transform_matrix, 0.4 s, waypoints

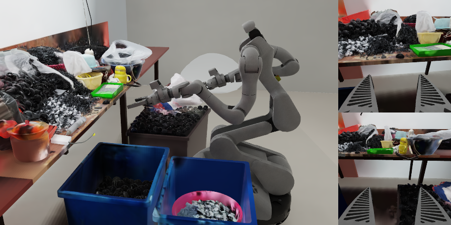R 345 -255 11, 94 1 -34, 1 -100 1, 119. L 658 164 27, 94 -9 -33, -10 -100 0, 119. Base. Camera 153 1973 651, 15 -93 -34, -99 -16 0
right matrix: 0.343 0.013 0.939 0.345 0.011 -1.000 0.010 -0.255 0.939 0.007 -0.343 0.011; gripper: 0.119
left matrix: 0.328 -0.097 0.940 0.658 -0.035 -0.995 -0.090 0.164 0.944 -0.003 -0.329 0.027; gripper: 0.119
base: 0.000 0.000 0.000

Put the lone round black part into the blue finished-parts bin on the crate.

right matrix: 0.342 0.013 0.939 0.345 0.011 -1.000 0.010 -0.255 0.939 0.007 -0.343 0.011
left matrix: 0.308 -0.132 0.942 0.780 -0.043 -0.991 -0.125 0.127 0.950 -0.002 -0.311 0.042
